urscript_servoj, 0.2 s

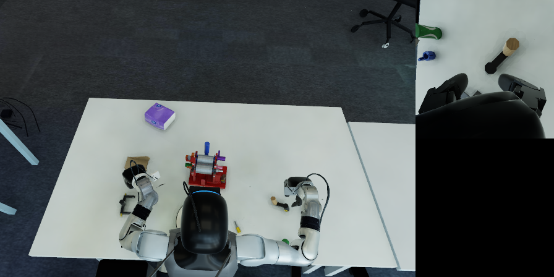R joints -5 -73 -14 11 -21 -15 49, 226 -348 81, -36 9 -93, 92 23 -33, 43, tips -16 57 131, -17 109 128, -50 43 60. L joints -22 37 -15 -10 82 55 -56, 294 263 49, -1 0 -100, 91 42 -1, 21, tips 6 68 123, 8 96 130, 45 40 55. Camera -152 3 1053, 56 -1 -83, 2 -100 3
servoj([-0.0854, -1.2749, -0.2416, 0.1990, -0.3709, -0.2606, 0.8551]) # right
rq_move(139) # right
set_thumb([-0.016, 0.057, 0.131]) # right
set_index([-0.017, 0.109, 0.128]) # right
set_middle([-0.050, 0.043, 0.060]) # right
servoj([-0.3769, 0.6380, -0.2627, -0.1772, 1.4243, 0.9659, -0.9695]) # left
rq_move(198) # left
set_thumb([0.006, 0.068, 0.123]) # left
set_index([0.008, 0.096, 0.130]) # left
set_middle([0.045, 0.040, 0.055]) # left

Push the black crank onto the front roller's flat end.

rq_move(124) # right
servoj([-0.4383, 0.7199, -0.2586, -0.2478, 1.4888, 0.9762, -1.1504]) # left
rq_move(255) # left
